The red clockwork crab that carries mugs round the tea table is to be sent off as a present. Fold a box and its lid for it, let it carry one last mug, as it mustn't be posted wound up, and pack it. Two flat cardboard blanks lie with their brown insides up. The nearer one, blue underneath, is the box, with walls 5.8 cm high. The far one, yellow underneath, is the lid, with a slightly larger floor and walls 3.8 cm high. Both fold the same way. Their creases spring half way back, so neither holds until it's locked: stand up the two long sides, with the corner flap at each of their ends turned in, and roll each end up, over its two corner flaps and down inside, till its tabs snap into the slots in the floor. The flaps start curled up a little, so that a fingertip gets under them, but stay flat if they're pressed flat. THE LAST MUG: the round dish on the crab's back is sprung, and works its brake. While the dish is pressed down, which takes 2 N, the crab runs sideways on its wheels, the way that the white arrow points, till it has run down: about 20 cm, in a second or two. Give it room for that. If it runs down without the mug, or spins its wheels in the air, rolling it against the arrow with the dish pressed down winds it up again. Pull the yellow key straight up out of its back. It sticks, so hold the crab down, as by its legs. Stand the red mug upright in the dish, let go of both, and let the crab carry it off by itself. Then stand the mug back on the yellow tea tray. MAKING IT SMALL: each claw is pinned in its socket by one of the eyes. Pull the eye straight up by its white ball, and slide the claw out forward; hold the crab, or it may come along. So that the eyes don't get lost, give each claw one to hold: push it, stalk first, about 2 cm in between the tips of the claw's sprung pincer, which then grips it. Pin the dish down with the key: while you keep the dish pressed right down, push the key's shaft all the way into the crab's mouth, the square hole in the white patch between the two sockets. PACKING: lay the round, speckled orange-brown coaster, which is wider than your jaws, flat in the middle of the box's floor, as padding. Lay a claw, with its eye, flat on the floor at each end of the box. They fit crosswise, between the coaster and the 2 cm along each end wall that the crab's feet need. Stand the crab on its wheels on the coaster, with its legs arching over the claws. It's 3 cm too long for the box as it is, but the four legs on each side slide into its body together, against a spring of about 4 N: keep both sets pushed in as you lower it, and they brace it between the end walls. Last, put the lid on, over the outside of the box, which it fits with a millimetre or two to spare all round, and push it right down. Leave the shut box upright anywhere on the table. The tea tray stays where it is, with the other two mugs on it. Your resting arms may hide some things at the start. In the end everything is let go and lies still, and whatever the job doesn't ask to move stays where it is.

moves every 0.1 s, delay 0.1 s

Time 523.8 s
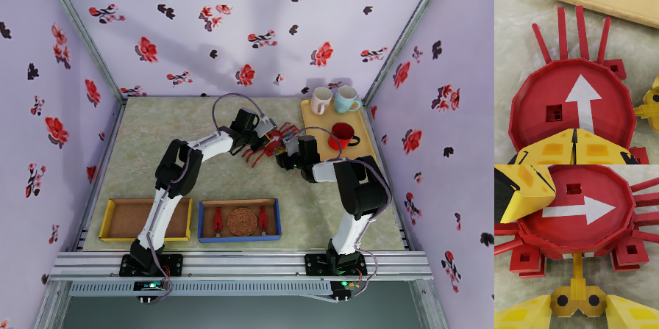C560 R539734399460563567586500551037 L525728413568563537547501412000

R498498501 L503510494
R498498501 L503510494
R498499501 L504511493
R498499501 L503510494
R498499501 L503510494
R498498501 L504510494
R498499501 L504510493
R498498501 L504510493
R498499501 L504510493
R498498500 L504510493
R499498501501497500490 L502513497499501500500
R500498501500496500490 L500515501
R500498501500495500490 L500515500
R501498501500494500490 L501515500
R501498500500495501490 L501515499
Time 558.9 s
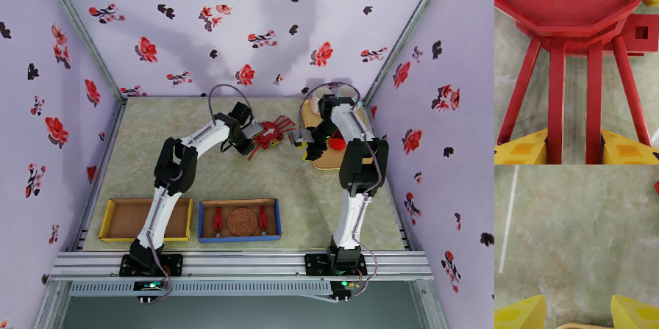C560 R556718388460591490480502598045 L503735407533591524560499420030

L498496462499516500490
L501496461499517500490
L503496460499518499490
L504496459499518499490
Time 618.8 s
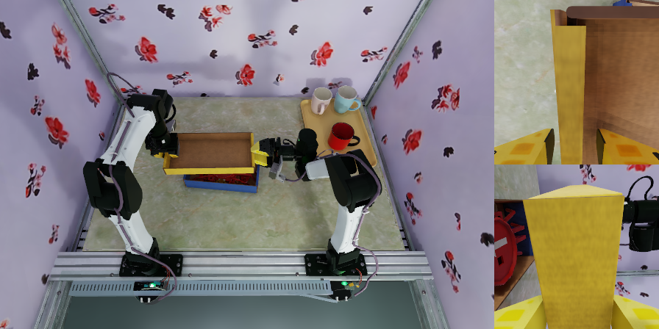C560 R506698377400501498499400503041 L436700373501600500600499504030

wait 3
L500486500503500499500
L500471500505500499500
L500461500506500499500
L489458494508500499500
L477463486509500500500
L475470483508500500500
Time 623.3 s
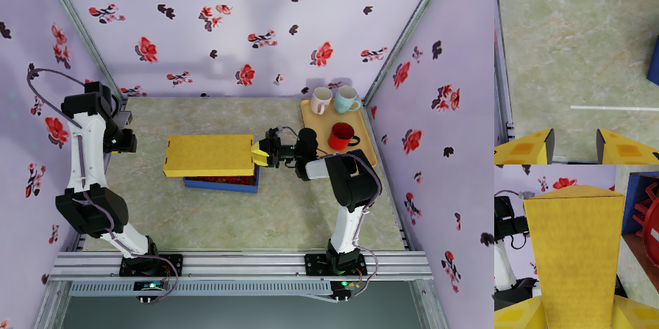C560 R506698375400501497501600497041 L408682366497599516600502504030

L501502499
hold
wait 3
R501497503496501498500
R503493507491503495500
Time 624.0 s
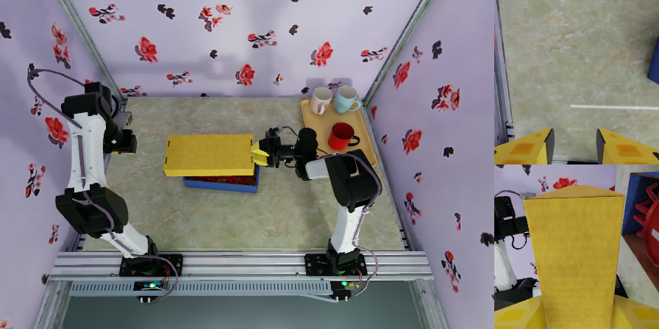C560 R506698375400501497501600496041 L408682366497599516600502504030

R504489510487505493500
R506485511487506492500
R508486513487507491500
R509491513486507490500
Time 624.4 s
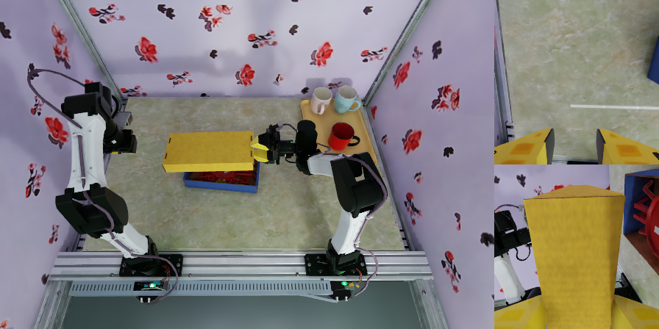C560 R506693379400507501507598483041 L408682366497599515600502504030

R509500511484507490500
R509506509484507490500
R507515504489505492500
R506520501494503495500
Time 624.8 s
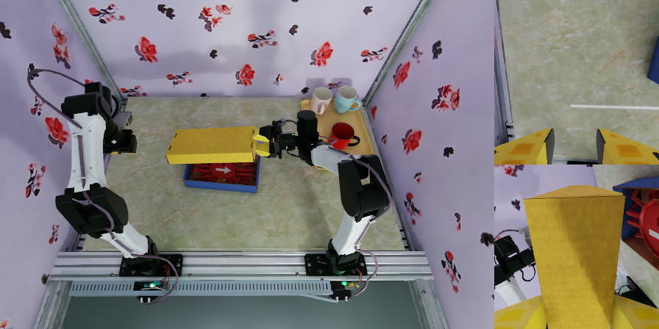C560 R508693383401515505513594469041 L408682366497599515600502504030

R505515499498501497500
R504517499
R504522498
R503525498
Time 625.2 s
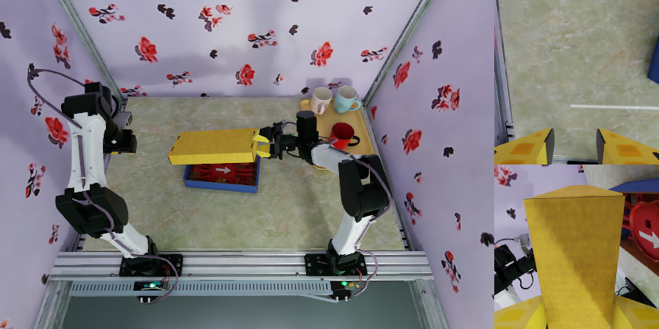C560 R508695383402518507515593466041 L408682366497599515600502504030

R503524498
R503524499
R503521499
R503521499
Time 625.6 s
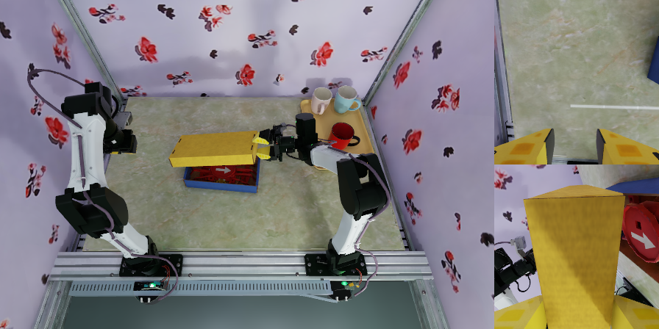C560 R508698383402519506516592464041 L408682366497599515600502504030

R503522499
R503522499
R503519499
R503516498503500501500
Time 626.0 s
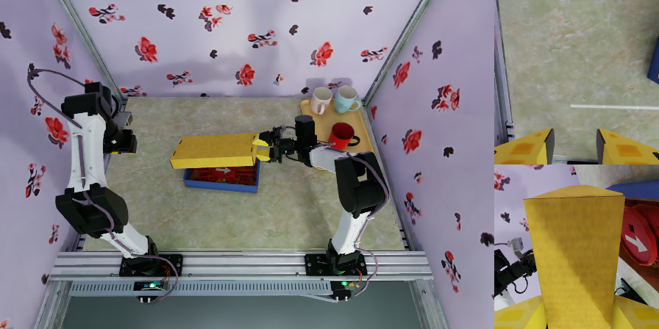C560 R508701383402519506516592463041 L408682366497599515600502504030

R503514499503500501500
R503513499
R503512499
R503512499
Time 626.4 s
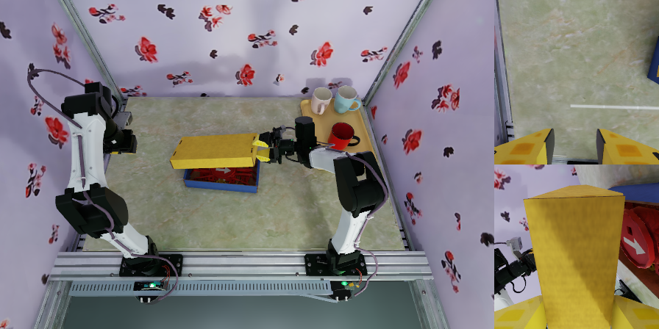C560 R508701383402519507515593465041 L408682366497599515600502504030

R503513498
R503513498
R503513498
R503513498
R503513498
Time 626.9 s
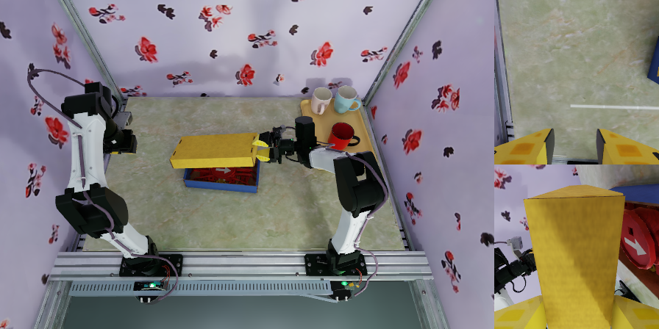C560 R508702383402518507515593466041 L408682366497599515600502504030

R503511498
R502508499
R502507499
R502507499
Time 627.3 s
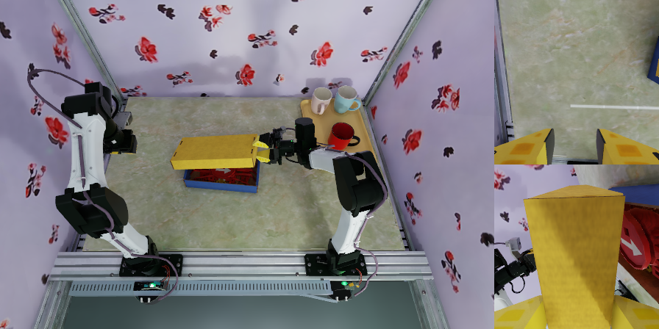C560 R508703383402519507515593466041 L408682366497599515600502504030

R502508499
R502508499
R502507499
R502505499
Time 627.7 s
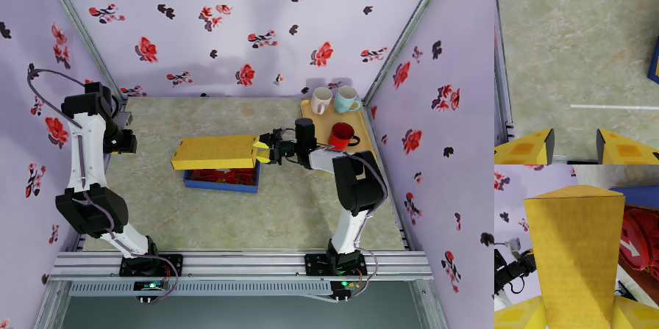C560 R509703383402519507515593465041 L408682366497599515600502504030

R501505498
R501505498
R501505498
R501504499
R501504499
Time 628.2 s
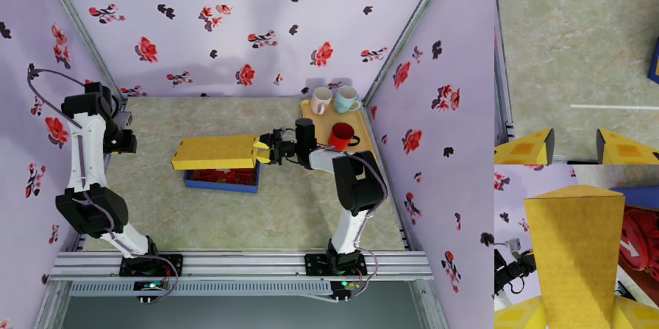C560 R509704383402519507515593466041 L408682366497599515600502504030

R501504499
R501503499
R501503499
R501503499
R501502499
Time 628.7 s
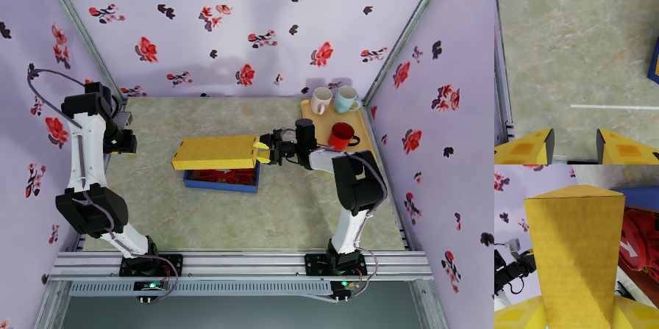C560 R509704383402519507515593465041 L408682366497599515600502504030

R500502498
R500502498
hold
hold
hold
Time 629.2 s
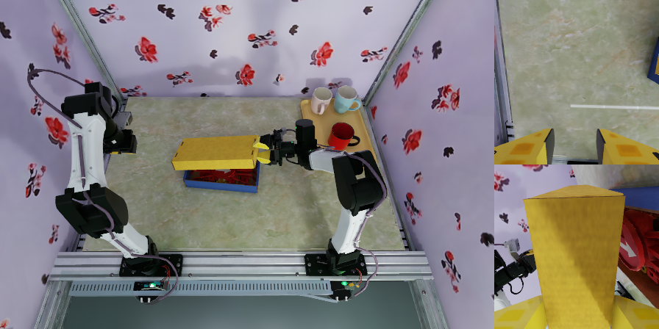C560 R509704383402519508515593465041 L408682366497599515600502504030

R499501492501499500500
R499501487
R499500486
R498495488505498500500
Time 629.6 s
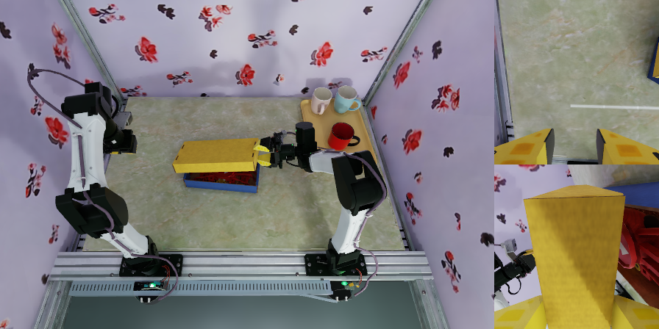C560 R510707381402520507516592463041 L408682366497599515600502504030

R498489491509498501500
R497487490511498501500
R497485491510498501500
R496484492512498501500
